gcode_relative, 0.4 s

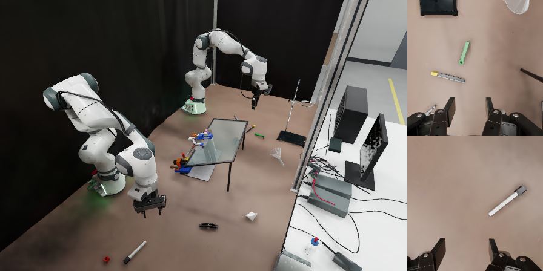R 436 -656 197, 2 -6 -100, -73 -69 3, 62. L 562 377 286, -1 2 -100, 3 -100 -2, 46. Camera 954 -1103 1122, -39 70 -60, 88 48 0

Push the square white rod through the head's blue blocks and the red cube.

T1 G91 G1 X-7.7 Y-17.6 Z-12.3 A0.5 B0.0 C-8.8 S61.6
T2 G91 G1 X24.0 Y37.7 Z-1.5 A-0.1 B1.6 C0.3 S45.1
